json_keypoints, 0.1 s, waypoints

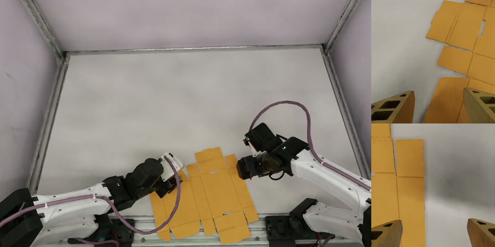R 173 -175 62, 19 17 -97, 25 -96 -12, 59. L 173 81 55, 52 -55 -66, -78 -61 -10, 43. Camera -141 21 943, 49 2 -87, -1 -100 -3
{"right": {"points": [150.7, -195.8, 177.7, 163.1, -137.1, 66.5, 183.2, -213.2, 56.8]}, "left": {"points": [110.8, 147.0, 133.8, 148.1, 61.7, 51.8, 197.7, 100.6, 58.3]}}

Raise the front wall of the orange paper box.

{"right": {"points": [129.8, -178.7, 178.6, 116.9, -124.0, 66.3, 134.9, -194.7, 54.1]}, "left": {"points": [95.7, 105.6, 141.2, 117.9, 18.0, 57.4, 167.2, 45.2, 61.0]}}
